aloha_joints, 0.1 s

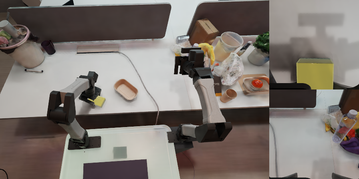R joints -1 73 79 -45 0 1, 340 -312 251, 78 -2 -63, -2 -100 0, 74. L joints -12 99 62 -52 -14 -77, 281 246 29, 7 23 -97, 91 -41 -3, 74. Camera -162 2 957, 48 -3 -88, -7 -100 0
[-0.214, 1.728, 1.077, -0.899, -0.242, -1.352, 1.00, -0.009, 1.267, 1.381, -0.793, 0.009, 0.009, 1.00]

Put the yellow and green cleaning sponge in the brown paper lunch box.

[-0.216, 1.734, 1.085, -0.899, -0.247, -1.351, 1.00, -0.009, 1.266, 1.381, -0.793, 0.009, 0.009, 1.00]
